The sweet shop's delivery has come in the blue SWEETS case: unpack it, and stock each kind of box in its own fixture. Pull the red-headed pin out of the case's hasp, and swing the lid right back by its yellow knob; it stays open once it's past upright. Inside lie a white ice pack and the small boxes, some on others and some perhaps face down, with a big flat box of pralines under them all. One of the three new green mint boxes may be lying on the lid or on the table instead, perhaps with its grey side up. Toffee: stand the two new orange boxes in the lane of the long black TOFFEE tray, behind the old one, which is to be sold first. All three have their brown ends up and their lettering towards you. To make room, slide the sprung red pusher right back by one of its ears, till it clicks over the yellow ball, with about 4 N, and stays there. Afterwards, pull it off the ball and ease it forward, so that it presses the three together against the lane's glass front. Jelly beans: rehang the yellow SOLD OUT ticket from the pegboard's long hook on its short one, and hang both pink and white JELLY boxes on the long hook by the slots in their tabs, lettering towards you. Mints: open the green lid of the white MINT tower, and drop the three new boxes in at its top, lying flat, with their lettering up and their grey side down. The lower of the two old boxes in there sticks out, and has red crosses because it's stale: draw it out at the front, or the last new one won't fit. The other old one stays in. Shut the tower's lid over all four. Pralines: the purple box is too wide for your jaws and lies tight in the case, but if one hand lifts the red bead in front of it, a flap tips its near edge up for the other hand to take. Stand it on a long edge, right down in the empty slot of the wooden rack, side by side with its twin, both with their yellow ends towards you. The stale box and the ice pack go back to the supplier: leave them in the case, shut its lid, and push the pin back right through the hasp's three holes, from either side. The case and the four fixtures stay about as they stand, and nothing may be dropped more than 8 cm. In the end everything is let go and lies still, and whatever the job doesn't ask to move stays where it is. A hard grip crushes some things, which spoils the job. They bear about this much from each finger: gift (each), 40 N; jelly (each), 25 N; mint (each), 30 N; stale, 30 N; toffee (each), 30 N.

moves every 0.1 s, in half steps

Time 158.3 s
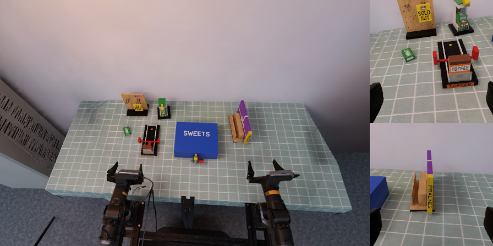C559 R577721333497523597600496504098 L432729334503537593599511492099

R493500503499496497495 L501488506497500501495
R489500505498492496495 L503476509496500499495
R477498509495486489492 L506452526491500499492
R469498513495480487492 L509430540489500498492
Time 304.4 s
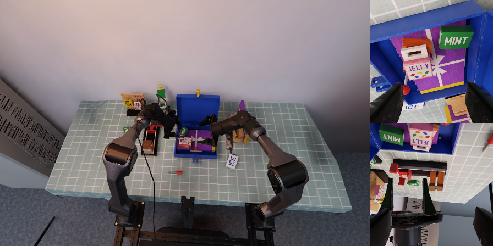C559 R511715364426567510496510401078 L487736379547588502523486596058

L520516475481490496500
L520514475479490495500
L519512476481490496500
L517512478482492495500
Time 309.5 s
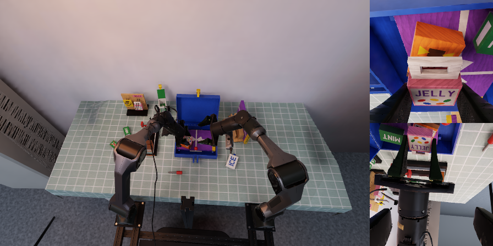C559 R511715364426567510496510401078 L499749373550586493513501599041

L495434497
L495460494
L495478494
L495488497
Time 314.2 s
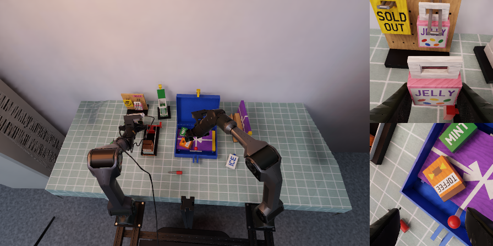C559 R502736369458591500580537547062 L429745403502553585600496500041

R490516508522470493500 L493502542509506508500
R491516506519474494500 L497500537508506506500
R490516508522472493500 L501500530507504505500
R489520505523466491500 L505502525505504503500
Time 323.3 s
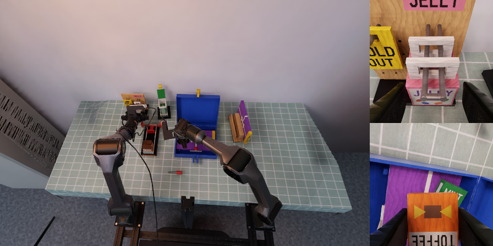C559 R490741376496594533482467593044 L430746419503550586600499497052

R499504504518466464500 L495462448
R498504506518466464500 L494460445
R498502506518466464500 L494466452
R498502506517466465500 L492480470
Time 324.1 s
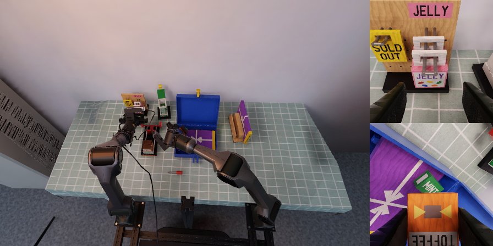C559 R488738377510584554439463570044 L430739411504550586600499496052

R498504506516466462500 L492498494
R499506504516466462500 L505494489497498498512
R501506506517466461500 L516490484493498495512
R501508506517466461500 L539480471487498491506
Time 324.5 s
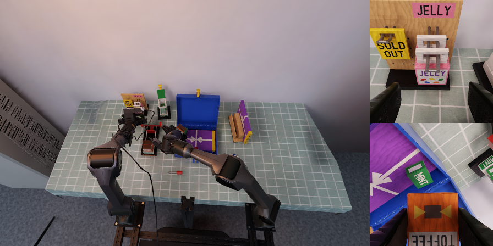C559 R486736378513575565420470551044 L430738409503552585600498498063

R499506504516466462500 L559472460481498489500
R501510503512476472500 L551478467485498490500
R498510503510478475500 L554478464482496488500
R497508505510478478500 L558474462480496486500
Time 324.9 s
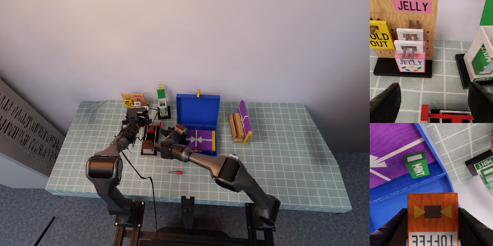C559 R486735379515568572411478539044 L437734404505559581600494499063

R497506505510476475500 L565466458477496484500
R496506502511474474500 L570460458477496484500
R496502502513474475500 L571458457475494483500
R494502501511474476500 L572460455476496481500
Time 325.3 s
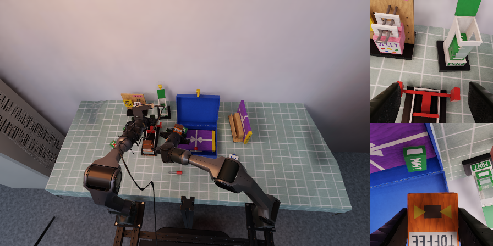C559 R485735379513562577405487527044 L447729396507568573599486503063

R493498503511474476500 L572462452475496483500
R493496503511474476500 L573462453475496483500
R495496504513476475500 L571462454474494485500
R495496504513474475500 L572460452471494485500
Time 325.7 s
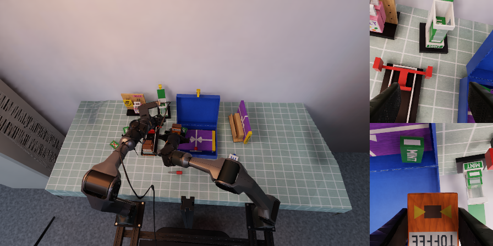C559 R484734380509555583401497512044 L459722388511578562597479509063

R495496504513474475500 L573460450471496485500
R496496502511476476500 L569464453473498486500
R497498501510482482500 L550474466481498489500
R497500501507482483500 L544478472484498491500
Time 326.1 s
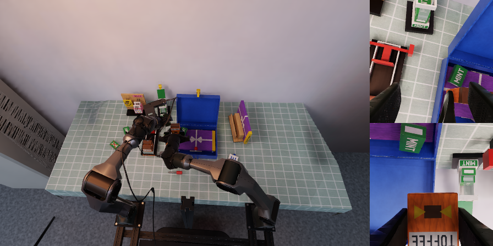C559 R483733380505549587400506502044 L467717382514585551596475515063

R497500501507482483500 L540480474486500493500
R497500501507484483500 L541482475485500494500
R497500501507486483500 L536486479485500494500
R498502499506486485500 L531492483486500495500
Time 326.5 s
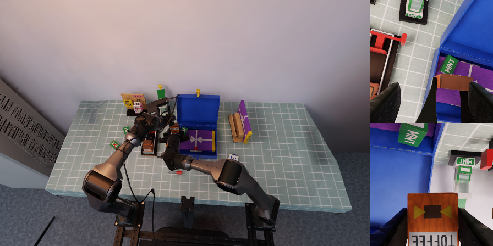C559 R482732381501546589401513495044 L471713378516587546595474517063

R498504499503488488500 L526498486491500496500
R500502500506488487500 L525498488491502496500
R500502500507486486500 L525498488491502496500
R500500500507486483500 L527496489491502496500
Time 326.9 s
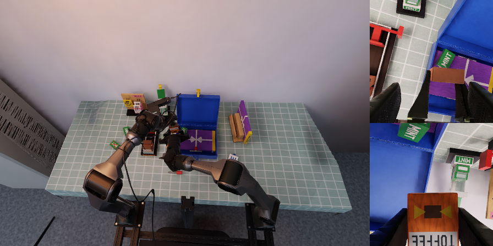C559 R482732381499543590402517490044 L473712377517589543594473519063

R499500502506486485500 L525496488492502497500
R499500502506486485500 L522498493494502498500
R500502500506486485500 L518502495
R501504498503490488500 L514504497
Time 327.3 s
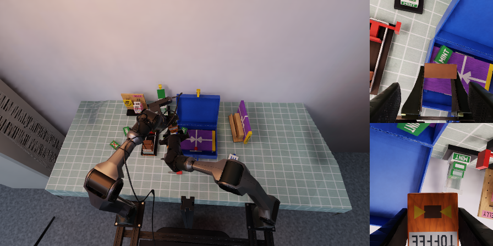C559 R481731381495540591404523484044 L475711376517590541594473520063

R503506499503494492500 L514504497
R503506499502496494500 L514504497
R503506499501498496500 L513504499
R504506498 L510502500
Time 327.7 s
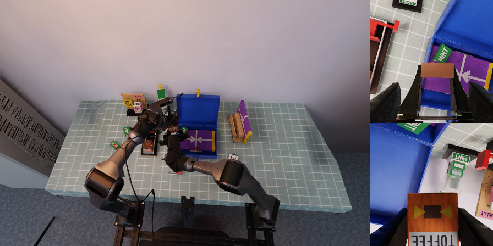C559 R481731381494539592405525483044 L476712376517590540594473519063

R503504499 L506500499
R503504499
hold
hold
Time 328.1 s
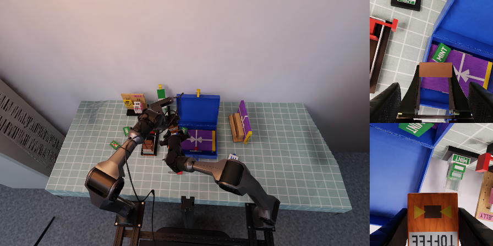C559 R481732381494540592405526482044 L476712376518590540594473519063

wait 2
L502508504
L504514508
L509532516
L513546523
L514556529
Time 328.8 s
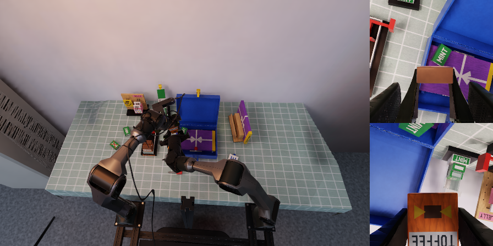C559 R481732381494540592405526482044 L478716378518590539594473519063

L514560529
L512552525
L510542521
L507528515
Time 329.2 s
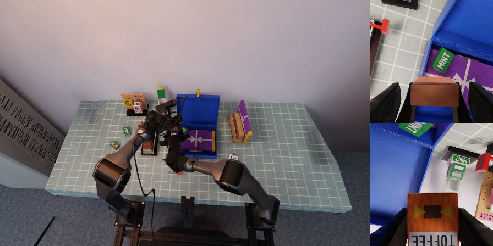C559 R481732381494540592405526482044 L479724381517591539595474519063

L503518509
L501510506
L501506503
L501506503
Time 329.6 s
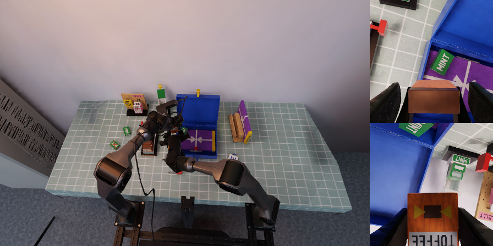C559 R481732381494540592405526482044 L480725382518590539594473519063

L501506503
L499506502502500501495
L499504502502500501495
L500502500500500500492
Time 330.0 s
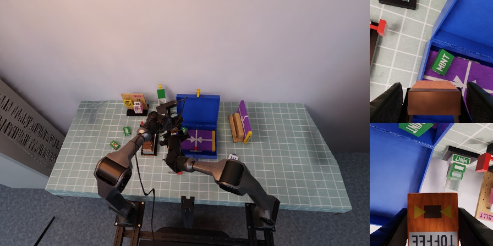C559 R481732381494540592405526482044 L480726382518590539594473519059

L499500502500500500492
L499500502500500500492
L499500502500500500492
L499500502500500500492
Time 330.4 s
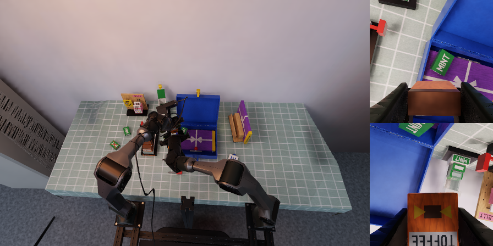C559 R481732381494540592405526482044 L480726382518590539594473519046

L500498500500500500492
L500498500500500500492
L500498500500500500493
L500498500500500500495
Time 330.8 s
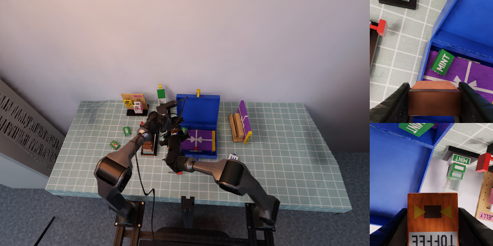C559 R481732381494540592405526482044 L480726382518590539594473519043

L500498500500500500495
L500500500500500500506
hold
R500500500500500500515
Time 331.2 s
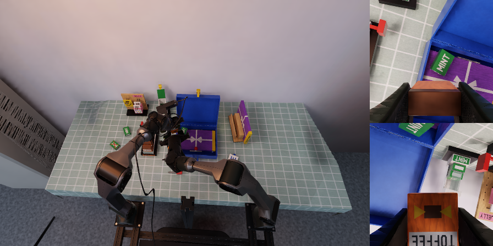C559 R481732381494540592405526482046 L480726382518590539594473519043

R500500500500500500515
R498500499500500500509
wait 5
R500496490
R500494483
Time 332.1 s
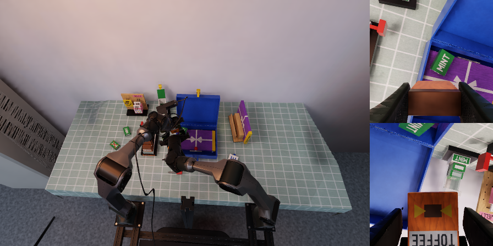C559 R481732380494540592405526482057 L480726382518590539594473519043

R502488470
R504486462
R509488462
R512490469
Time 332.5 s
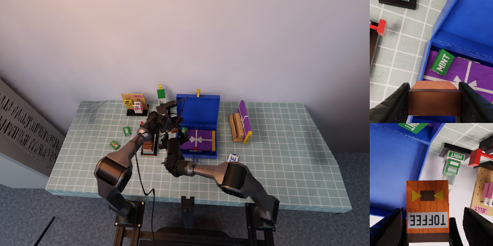C559 R480729376492539592405526481057 L480726382518590539594473519043

R513494475
R512496479
R511496481
R510496482
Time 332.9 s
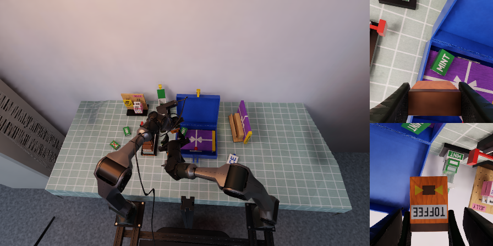C559 R481728372493539592405526481057 L480726382518590539594473519043

R510496482
R509498484
R510500490
R509502494
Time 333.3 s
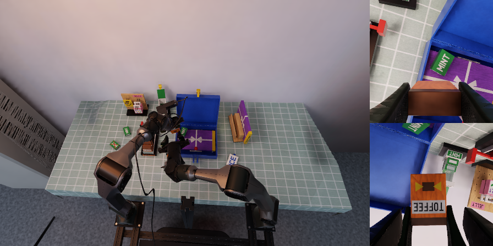C559 R481727370493539592405526481057 L480726382518590539594473519043

R509502497
R509502497
R508504498
R507502497
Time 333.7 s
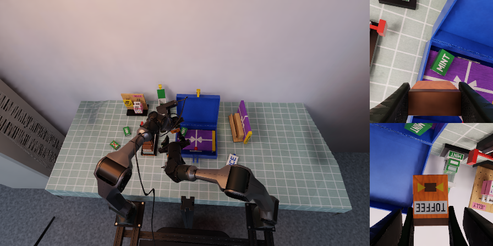C559 R482727369494539592405526482057 L480726382518590539594473519043

R506502499
hold
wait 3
R505500503499502502500 L483498500501502503500
R513500506497504505500 L468498500502504508500
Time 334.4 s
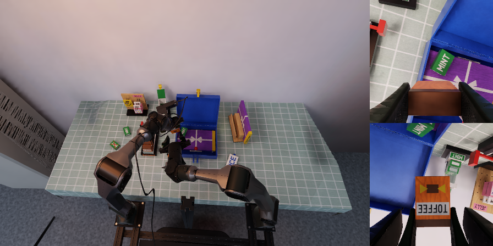C559 R482727369494539592405526483057 L480726382518590539594473519043

R525498510494510508500 L443502498501510513500
R534498511494514513500 L419506495502514518500
R534500514493514514500 L419506495502514518500
R539500514491516516500 L420516493502514518500
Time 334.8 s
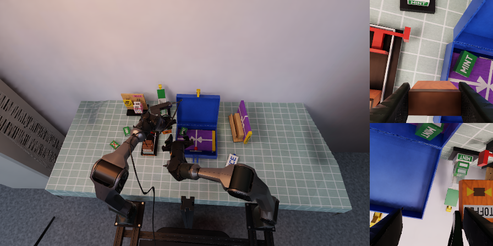C559 R487726370498542591403521488057 L469728382512592538598482512043

R540500516492518519500 L421524495502514518500
R543500515491518520500 L416532496504516519500
R531502512493514514500 L437522500503512514500
R526502511493512514500 L443526502504512512500
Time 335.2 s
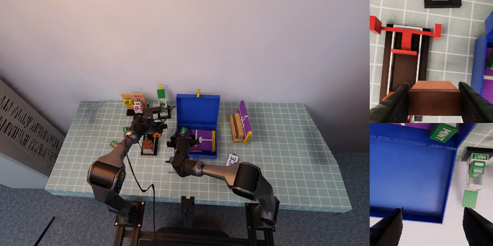C559 R494725372503545589401513497057 L457734381507593537599491505044

R522504510494510513500 L447532503504510512500
R522502510494510513500 L451538500504510512500
R518502510494508513500 L456532501505508511500
R512502508495504511500 L466530503504506508500
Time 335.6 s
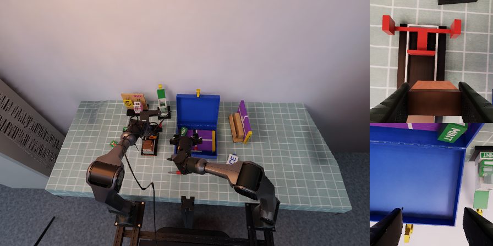C559 R497725373506548588400508503057 L451739380504592538600495501044

R508504506496502509500 L474530502503506507500
R504504505497502508500 L480528501501504506500
R502504504497502505500 L483524500
R502504504 L484520501
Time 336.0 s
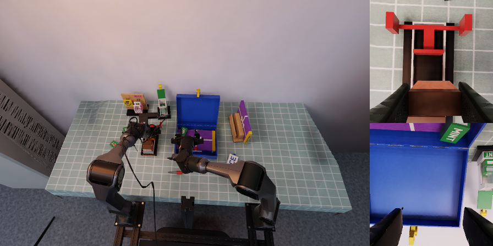C559 R499725374506549587400506504057 L448743380503592538600497499044

R501502506 L486518503501502503500
R499502504 L489520502
R498502503 L492520502
R498502503 L493516500
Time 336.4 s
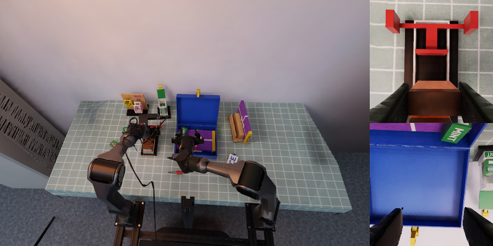C559 R499725374507549587400505505057 L447745381503592538600498498044

R498502503 L493510500
R498502503 L493506500
L493504500
L494504498
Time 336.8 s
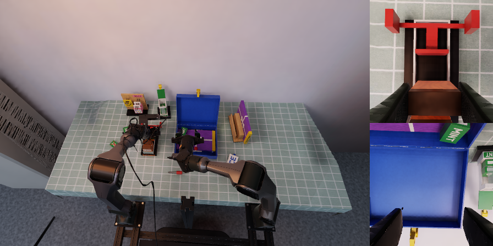C559 R499725374506550587400505504057 L447746381503592539600498498044

L494504498
L496504499
hold
hold
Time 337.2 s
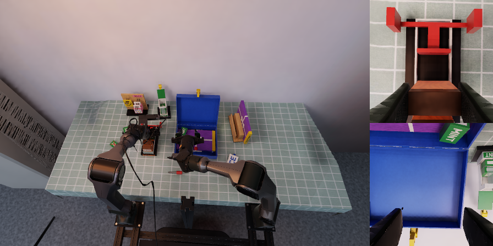C559 R499725374506550587400504504057 L447746381503592539600498498044

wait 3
L500500500501502503500
L500504500
L500508500
L500512500
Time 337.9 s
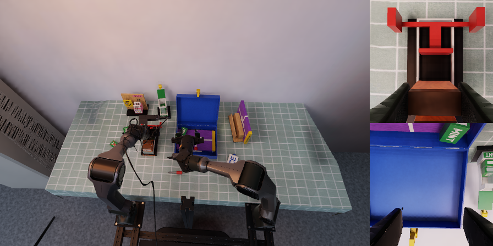C559 R499725374506550587400504504057 L446747381502592539600500497044

L502516501
L502516501
L502514501
L501514498
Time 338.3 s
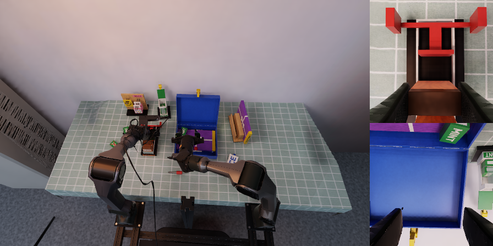C559 R499725374506550587400504504057 L446748381502592540600500496044

L502514497
L501514496
L500514493
L500510493
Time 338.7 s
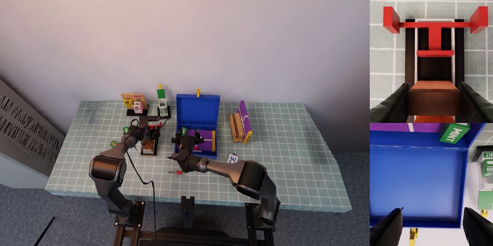C559 R499725374506550587400504504057 L446750382502592540600499497044

L502506494
L501504496
L501504496
L501502496
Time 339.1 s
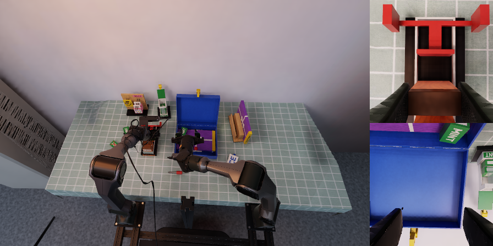C559 R499725374506550587400504504057 L446750381502592540600499497044

hold
hold
R504500498499504504500 L499500497497500501514
R508500496499506509500 L499500497497500501509
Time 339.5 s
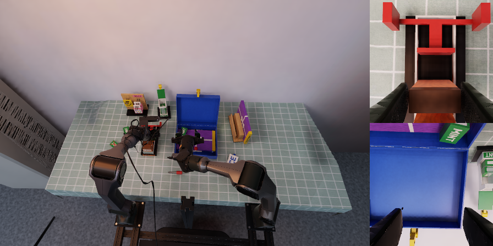C559 R499725374506550586400504505057 L446750381502592539600499497051

R523498491497514515500
R536498490495522521500
R548498487492528526500 L503490502
R558498486491534530500 L502484501
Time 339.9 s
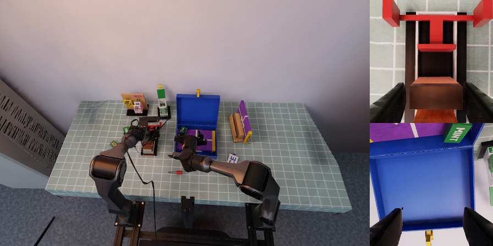C559 R504725373508554584401492515057 L446751380501593537600500498053

R562498484491536530500 L502458494
R565498484491538530500 L501434491
R563498483491538530500 L501428491
R563498483490538532500 L503436492
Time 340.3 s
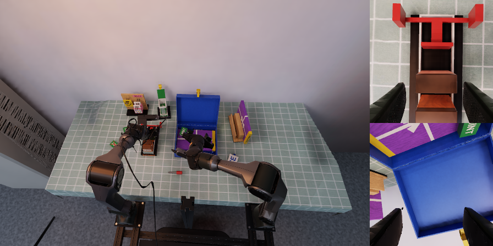C559 R513724370514560579409476534057 L446743378501593537600500498053

R563498483492536533500 L516460499506504499495
R564500481492536533500 L528478505506506499495
R558500482491536530500 L557490512507512497493
R551500482491532530500 L576494520509514497495
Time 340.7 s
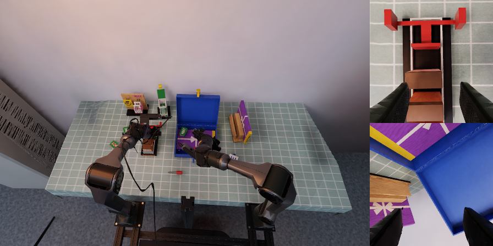C559 R523723368518566573423463552057 L451740378503592538600500494046

R536502486494524523500 L567496519509512497500
R535502488494522520500 L572498523509510497500
R532502488494520520500 L577498526512512496500
R535502488494522523500 L589500529512514496500
